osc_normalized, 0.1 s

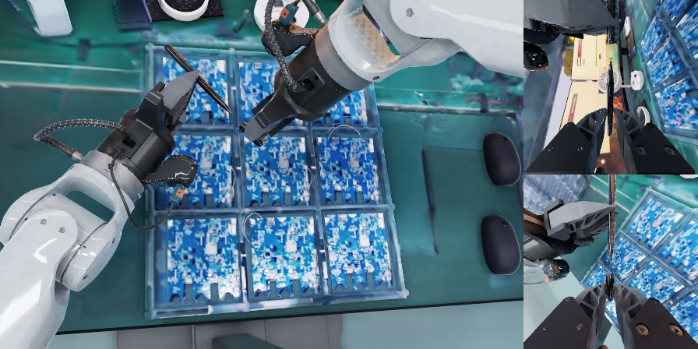R 358 80 213, -14 40 -91, 60 -70 -40, 11. L 437 163 203, 82 -56 -10, -9 5 -99, 10. Camera 158 199 717, 27 -22 -94, -6 -97 22

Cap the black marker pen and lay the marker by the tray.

[0.000, 0.000, 0.000, 0.000, 0.000, 0.000, 1.00, -0.014, -0.008, -0.003, 0.001, 0.012, 0.012, 1.00]
